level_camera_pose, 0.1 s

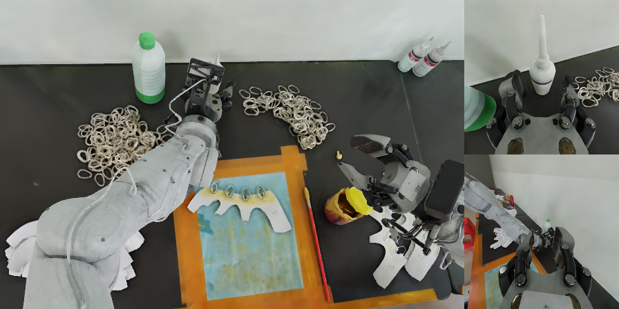R 254 530 207, -88 -12 46, 48 -17 86, 39. L 82 835 487, 21 28 94, 98 0 -21, 75. Camera 885, 14 93 34, 99 -15 0
R563633302412488546548483586039 L521709372521528594598500479075

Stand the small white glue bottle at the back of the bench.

R563633302412488546548483586040 L519708364521528594598500478076
